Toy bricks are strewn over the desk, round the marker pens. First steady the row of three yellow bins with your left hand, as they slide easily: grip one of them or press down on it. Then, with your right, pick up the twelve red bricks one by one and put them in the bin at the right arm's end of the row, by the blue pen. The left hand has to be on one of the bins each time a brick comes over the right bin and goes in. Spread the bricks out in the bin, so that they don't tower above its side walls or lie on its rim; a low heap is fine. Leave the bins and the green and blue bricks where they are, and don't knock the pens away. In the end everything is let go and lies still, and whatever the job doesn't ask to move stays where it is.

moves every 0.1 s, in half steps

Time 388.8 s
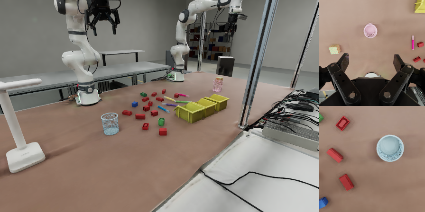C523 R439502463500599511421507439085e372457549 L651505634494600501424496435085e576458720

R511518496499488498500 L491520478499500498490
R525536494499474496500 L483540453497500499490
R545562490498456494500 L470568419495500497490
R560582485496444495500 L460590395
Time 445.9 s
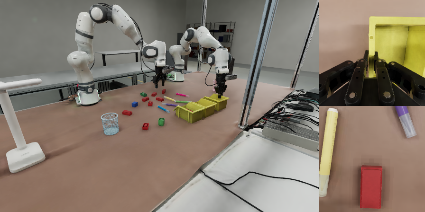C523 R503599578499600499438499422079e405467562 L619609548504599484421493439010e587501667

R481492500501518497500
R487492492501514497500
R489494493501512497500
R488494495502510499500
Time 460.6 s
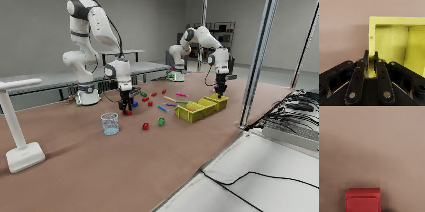C523 R447623510500600501459501409053e391463543 L619609548504599484421493439010e587501667

R498498494498498501460
R499498498498498501460
R500498500500498500463
R500498500500500500469
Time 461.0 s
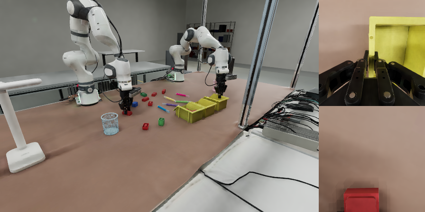C523 R447623510500600500460500408031e391463543 L619609548504599484421493439010e587501667

R500498500500500500469
R500480500500500500469
R500460500
R510426499500496500490
R517398501498490501490
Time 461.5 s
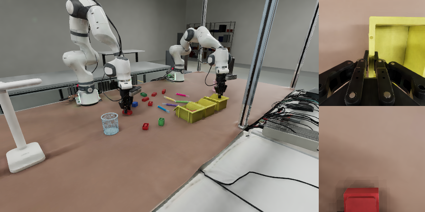C523 R448619509500600499460499408031e389462545 L619609548504599484421493439010e587501667

R559386500495476497490
R596386498494464496490
R632408497492454494490
R654434496492448496490
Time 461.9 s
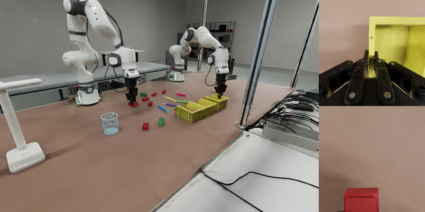C523 R461603506505600494474495404031e383459551 L619609548504599484421493439010e587501667

R669456496491446499490
R677470493492444501490
R682484491490444503490
R686492490491444505490
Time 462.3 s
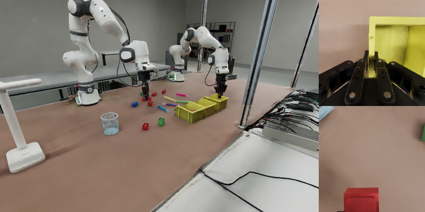C523 R485595504510599488499488401031e390462548 L619609548504599484421493439010e587501667

R690500489489444506490
R692504488489444506490
R692510490489446506490
R692514490487446506490
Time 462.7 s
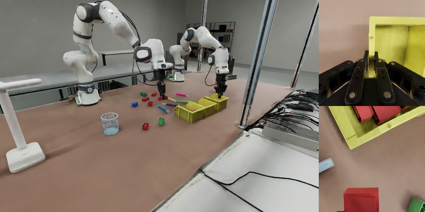C523 R511593502513598483524480405031e404470542 L619609548504599484421493439010e587501667

R684520491487448506490
R677522493487450506490
R660524494488456508490
R646522497490460508490
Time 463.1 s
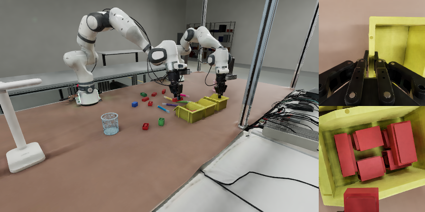C523 R534594499517596478544473414031e417481537 L619609548504599484421493439010e587501667

R626520499490464508490
R612516501492468507490
R578514506496478506490
R550512511497484505490
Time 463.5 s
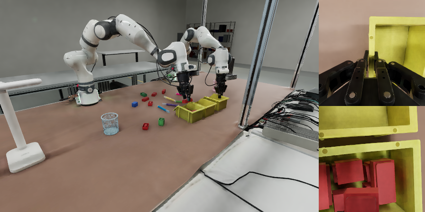C523 R548596497519595476554470422031e425491536 L619609548504599484421493439010e587501667

R528510514500490506490
R513506515500492506490
R510504518500492506490
R508504518502492506490
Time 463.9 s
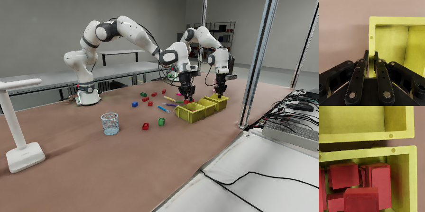C523 R549596497518595475556469423031e427493535 L619609548504599484421493439010e587501667

R508506518501494504490
R507508515
R504508507
R501504502
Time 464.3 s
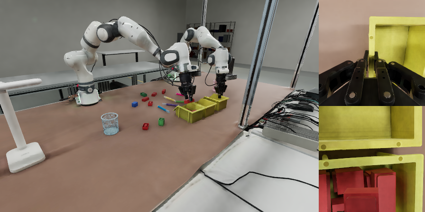C523 R550597499518595476558470424031e428494536 L619609548504599484421493439010e587501667

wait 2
R498498501
hold
R496498501
R496498501
R496498501
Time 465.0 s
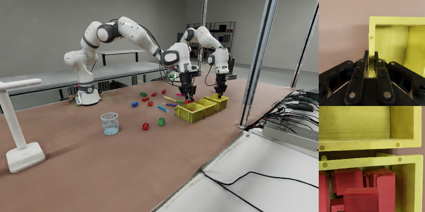C523 R551597499518595476558470424031e428495536 L619609548504599484421493439010e587501667

R496498501
hold
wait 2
R504518499
R509538495
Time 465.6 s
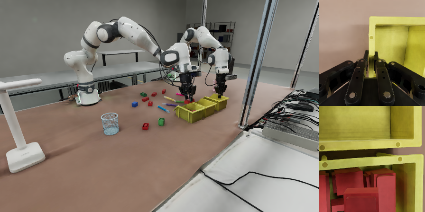C523 R550597499517596477558471424031e428495536 L619609548504599484421493439010e587501667

R511556494
R515570493
R520570489
R525564488
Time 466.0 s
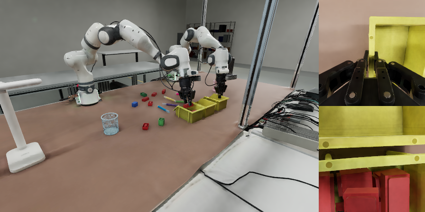C523 R549605499515596478558473423031e430498535 L619609548504599484421493439010e587501667

R530548482
R533536479
R532524481496498495490
R529518486496498495490
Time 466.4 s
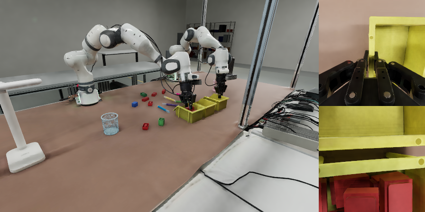C523 R551610497516596478558473423031e432502534 L619609548504599484421493439010e587501667

R518514492497498497514
R510510497497498497509
R504502499497498497509
R500496500
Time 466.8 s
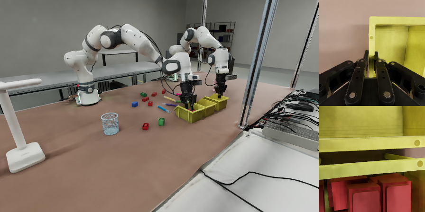C523 R551611497516596478558473423041e432503534 L619609548504599484421493439010e587501667

R497476503
R496454506
R480424504499504496500
R466400505502508499500
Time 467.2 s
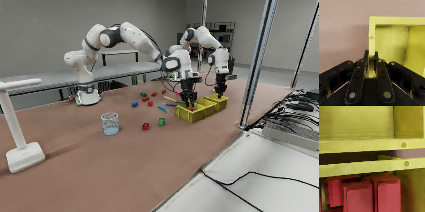C523 R552605496517596478557472423040e430500534 L619609548504599484421493439010e587501667

R417412485509522501500
R377430464516534503500
R345464443518542503540
R327492432520548504540
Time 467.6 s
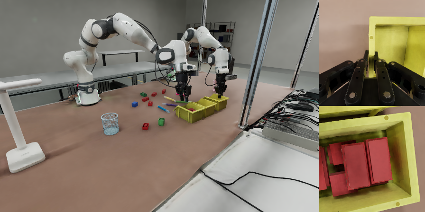C523 R538594490513598483546478414047e422489533 L619609548504599484421493439010e587501667

R322510432520550504540
R328516436518552503531
R337514439518552503519
R342512442515552501506
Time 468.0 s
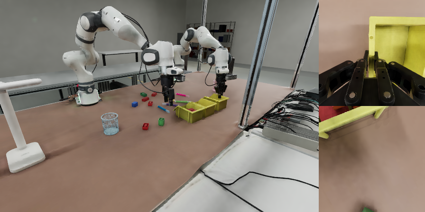C523 R513596477506599491525490404084e411480529 L619609548504599484421493439010e587501667

R353508443513550502500
R359506443511548503500
R376506448508544504500
R388504454506540504500
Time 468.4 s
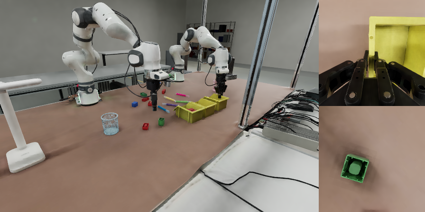C523 R493598467503600498505498400085e403475526 L619609548504599484421493439010e587501667

R407504465506536504500
R417502472506532504500
R444498484504524505500
R467496494501516504500
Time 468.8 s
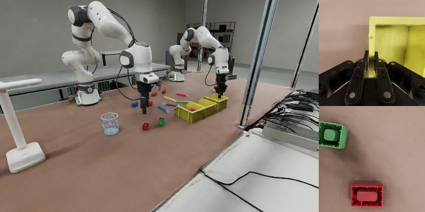C523 R482599462501600501494501400085e400474525 L619609548504599484421493439010e587501667

R484494503499512503500
R492494507498510501500
R492496507498508501500
R492496507498508501500
